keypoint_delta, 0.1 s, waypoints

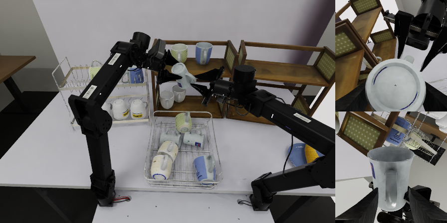R 108 365 617, -82 8 57, -47 47 -74, 38. L 45 340 646, 94 33 3, -11 37 -92, 61. Camera 704, 0 65 76, 100 0 0

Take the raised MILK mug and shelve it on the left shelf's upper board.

R497498503504495504498500499 L500500501504485537496515462
